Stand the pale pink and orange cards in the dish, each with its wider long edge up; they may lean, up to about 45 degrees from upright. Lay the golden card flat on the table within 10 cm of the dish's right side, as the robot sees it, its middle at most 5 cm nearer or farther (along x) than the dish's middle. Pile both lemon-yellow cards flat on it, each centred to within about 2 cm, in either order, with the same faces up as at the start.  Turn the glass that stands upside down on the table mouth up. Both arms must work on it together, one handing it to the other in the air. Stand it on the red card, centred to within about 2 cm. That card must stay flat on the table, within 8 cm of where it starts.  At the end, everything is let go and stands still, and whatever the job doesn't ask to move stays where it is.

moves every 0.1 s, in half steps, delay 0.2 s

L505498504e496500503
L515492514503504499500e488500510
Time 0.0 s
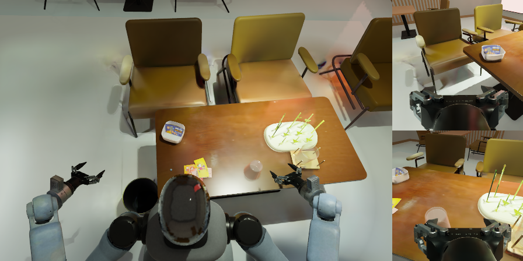C561 R610769347471555578593497536104e603737204 L384766348531556577592502461104e387743206

L536484531505510498500e475500523
L556476545506516496500e462498537
L575468557507520495500e449496549
L590460562510522494500e444494559
L608456562510526494500e439490570
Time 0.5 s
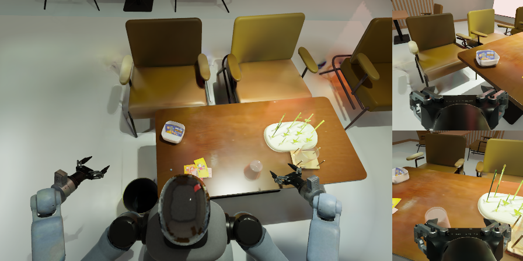C561 R610769347471555578593497536104e603737204 L396760358541551576587501451104e379741215

L626452562508530493500e434484585
L640450555506532492500e432476598
L651452545505534494500e435468609
L662454533503536495500e440460618
L669460518500538496500e449450626
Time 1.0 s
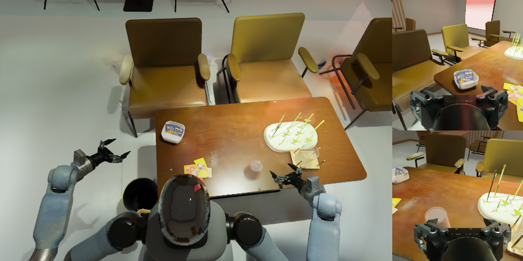C561 R610769347471555578593497536104e603737204 L426749372562543566573499432104e366736235

L672468504496536498500e460438632
L669480487493534501500e471428635
L666492470488536505500e485418635
L657508457487534509500e500408636
L645524446485530513500e517402629
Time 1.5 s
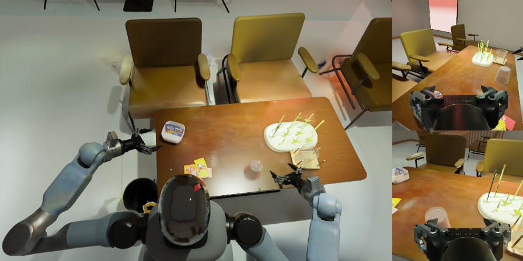C561 R610769347471555578593497536104e603737204 L470741372580544541549494413104e357720268

L626540435483526521500e533392619
L608552430483522525500e547388612
L587566427484518528500e562386602
L565576427484514532500e575388588
L542586429485512535500e587390576
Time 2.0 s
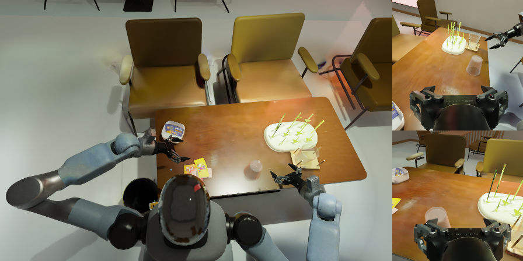C561 R610769347471555578593497536104e603737204 L501751356577562516531486406104e366693298

L520590436488508539500e595394565
L498592445489504541500e601402552
L479588452491502540500e604410538
L464584460494498539500e603418526
L453576468497496538500e603428517
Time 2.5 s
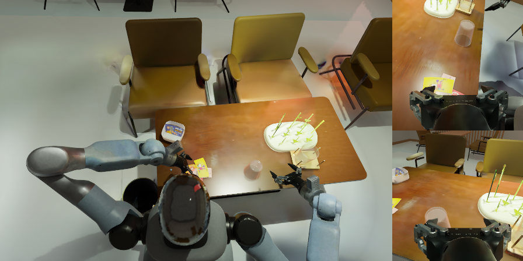C561 R610769347471555578593497536104e603737204 L505776340550587503532485407104e391666315

L447566476499496538500e598440510
L443554485501496534500e589450504
L445544489503496530500e580458499
L449536495503496526500e570468499
L455526496503496521500e555476496
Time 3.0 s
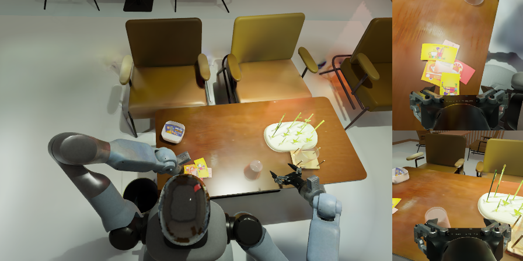C561 R610769347471555578593497536104e603737204 L493790336524597505539495408104e412653317

L465518498501496516500e539484497
L480510499500498509500e523490498
L491504500e510496498
hold
hold
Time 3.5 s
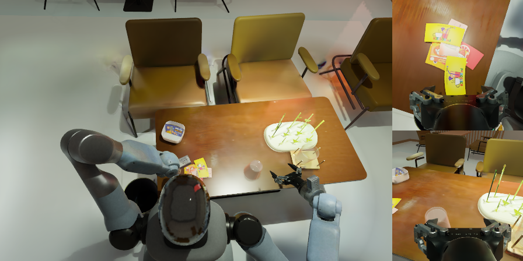C561 R610769347471555578593497536104e603737204 L487795335512599505542500409104e422649318

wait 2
L502524505502500501464
L504544506502500501464
L502550501497500501474
L504540502498498499492e497540547
L503532504e486540542
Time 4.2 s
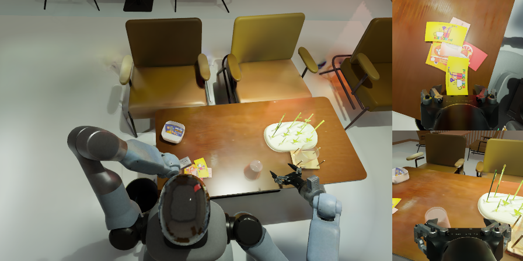C561 R610769347471555578593497536104e603737204 L487801336512599506542501409069e425652322

L505518498
L505514498
L505514503
L504516500e489528523
L504514502e482528522
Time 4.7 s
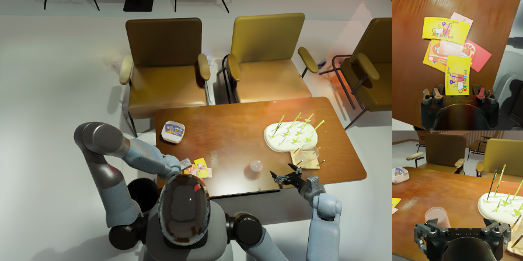C561 R610769347471555578593497536104e603737204 L488806336512599507543501410069e424658329

L505510498
L503506499
L502506501
L502506501
L500506500e488518512
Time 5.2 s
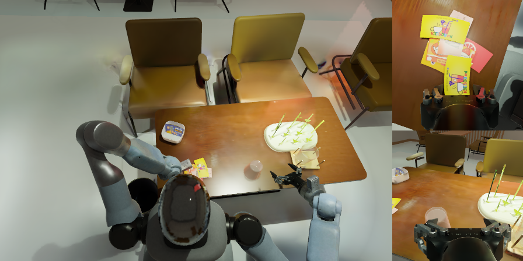C561 R610769347471555578593497536104e603737204 L488808337512599506543501410069e423662333

L500506500e485520513
L504506497
L503504499
hold
hold
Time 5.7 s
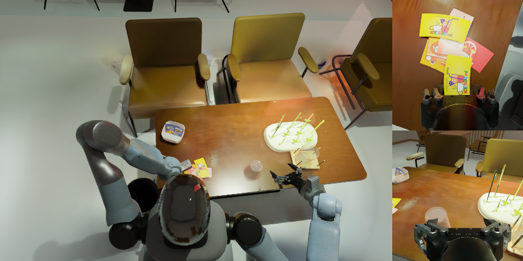C561 R610769347471555578593497536104e603737204 L488810336512599506543501410069e421664334

hold
L502502501
L502504501
L502504501
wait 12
L498500499
L498498499
L498498499499500502480
L498498499499500502480
L500500500500500500486
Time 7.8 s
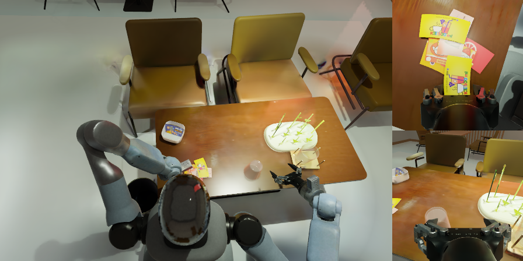C561 R610769347471555578593497536104e603737204 L488810337512599507543501410061e421664334

L501496498500500500491e491502500
L497496496500500500491
L502498496498500499491
hold
hold
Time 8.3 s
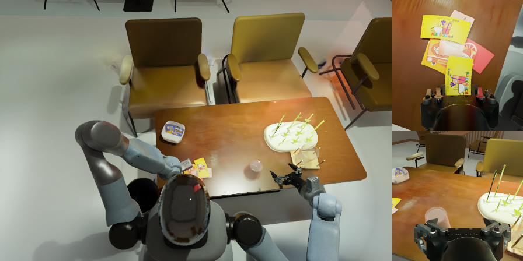C561 R610769347471555578593497536104e603737204 L488809337512599507543501410058e420664334

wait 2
L499480497
L498460499
L497466510503516499490
L493484514502534501490
L490494515501536503490e515476483
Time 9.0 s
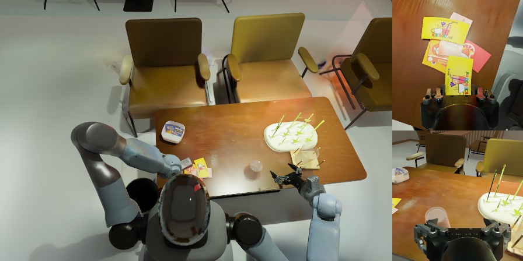C561 R610769347471555578593497536104e603737204 L488804337512599506538501407058e419661331

L490494520502534501490e530466479
L484494523503536504490
L485494522503536504490
L489494519501536503490e520480486
L489494519502534501490e523478485
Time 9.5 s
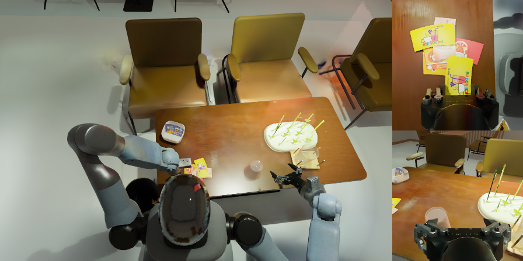C561 R610769347471555578593497536104e603737204 L485803340512599501499501400058e420657327

L486494524504536502490
L486496520501536503490
L488496521503536504490
L489496522503536504490
L489498519501536503490e484510505
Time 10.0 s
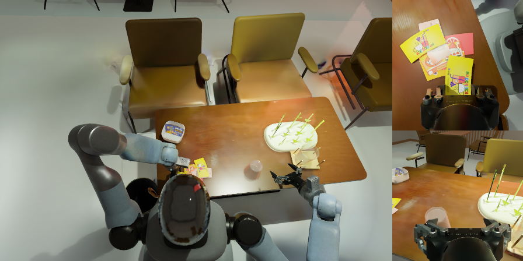C561 R610769347471555578593497536104e603737204 L483802343510599499468502405058e422655326

L488498521502536501490e475516510
L495500515500536500490
L493500514499536502490
L489502517501536503490e488512510
L489502519502536501490e481518511
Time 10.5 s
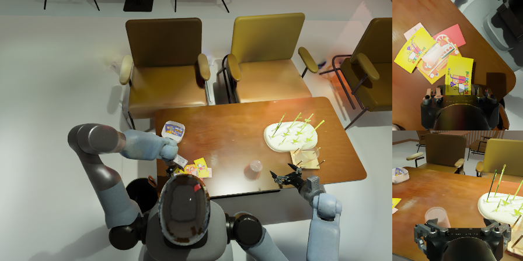C561 R610769347471555578593497536104e603737204 L479801347507600496435502424058e421657327

L495502515500536500490
L492502516501536503490
L489504517501536503490e490514511
L488506516501536503490e482520514
L493506514500536500490
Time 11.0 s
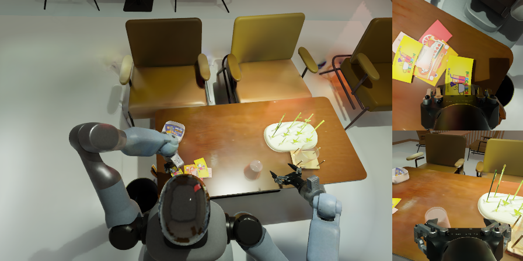C561 R610769347471555578593497536104e603737204 L477802351504600496414501449058e420659329

L493506514500536500490
L490512515501534503490
L488516514501532503490
L494512508499522502490e483524516
L497512505500508500490e477526515
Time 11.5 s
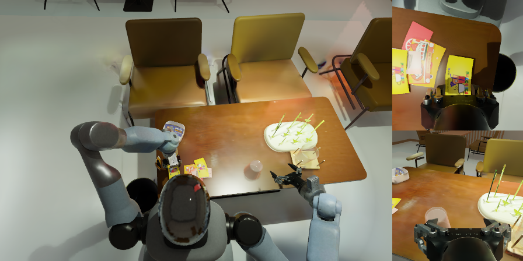C561 R610769347471555578593497536104e603737204 L474804354501600495402500480058e419662332

L504512500
L501512498
L500510500
L500512500
L500512500e486520511
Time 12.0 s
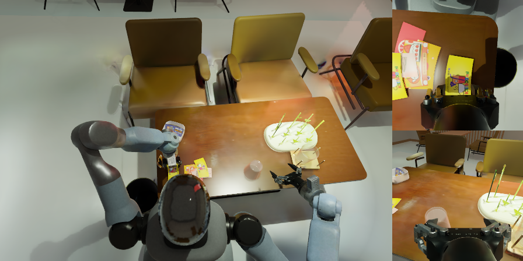C561 R610769347471555578593497536104e603737204 L474807355501600495401500483058e417666334

L498510499e482520509
L501504498498500499514
L500500500500500500513
L501500503500500500509
hold
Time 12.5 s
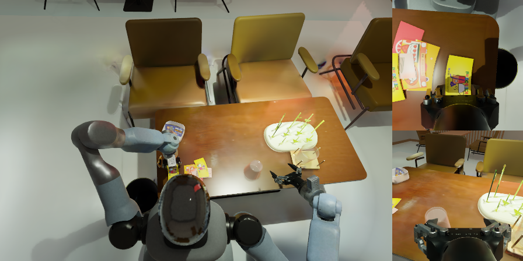C561 R610769347471555578593497536104e603737204 L474809355501600495401500483068e415669336

hold
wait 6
L522468504499496502500
L547436510499494502500
L568444525504496502500
L573470525504494502500
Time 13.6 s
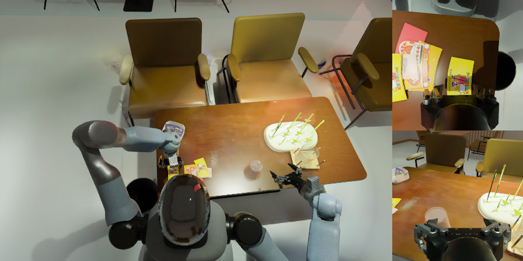C561 R610769347471555578593497536104e603737204 L478803355500600493402499481069e418668336

L573484520501492503500e540520528
L547492514e510528525
L552492512500496500500
L560490514499494502500
L571486519502494501500e539528526
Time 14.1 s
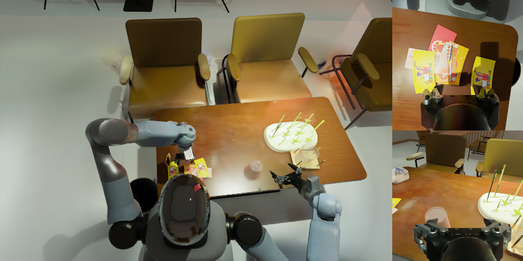C561 R610769347471555578593497536104e603737204 L492798359497600494403496475069e427669340

L548492517e514534525
L542494510500496500500
L539494508499494502500
L538492510e513530520
L529494510500496500500e500538522
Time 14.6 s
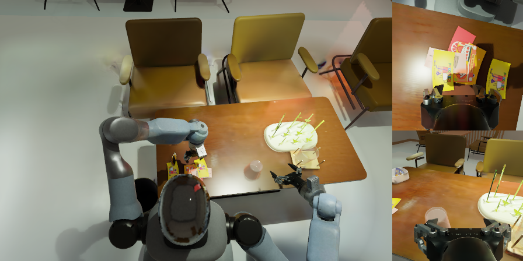C561 R610769347471555578593497536104e603737204 L505796362496600494404495471069e434674344

L527498504
L522498506
L515498505502498501500
L512498503e498524513
L510498503e493530514
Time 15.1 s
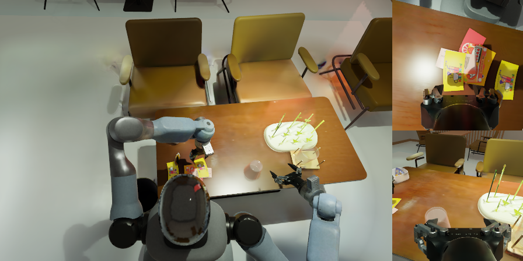C561 R610769347471555578593497536104e603737204 L511795364496600494405494469069e436679347

L513498500498498499500
L511498501
L510498503
L505498503
Le497510505
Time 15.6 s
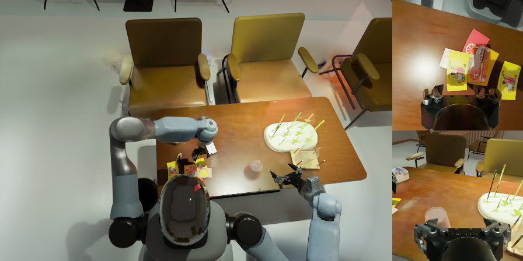C561 R610769347471555578593497536104e603737204 L513795364495600494405494469069e437682349

Le496510505
hold
hold
hold
L495524502
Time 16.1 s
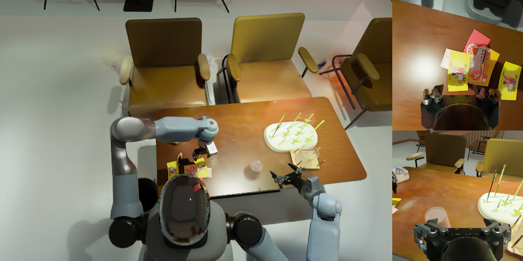C561 R610769347471555578593497536104e603737204 L514794364495600494405494469069e437684350

L493542501500498500500
L491546496
L493538496
L495526497e492532512
L495522496e490532511
L502520492
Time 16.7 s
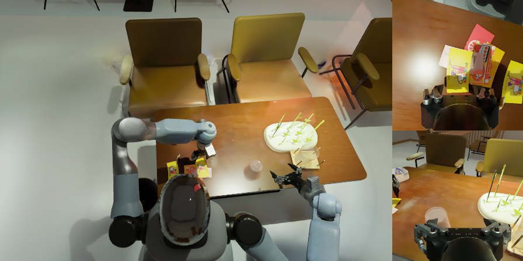C561 R610769347471555578593497536104e603737204 L512803365495600495406494468069e437688351

L501518494
L500514496
L500512496
L500512496e492524507
L500512496e492528507
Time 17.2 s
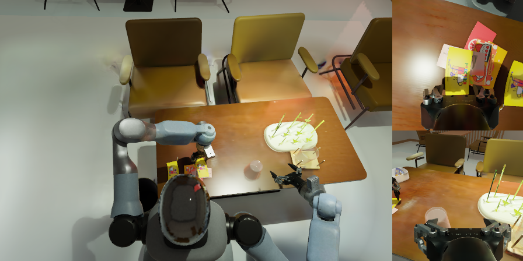C561 R610769347471555578593497536104e603737204 L512807364496600494406494467069e436693353

L502510492
L500506496
L499504497
L501504498
L501504498500500500480
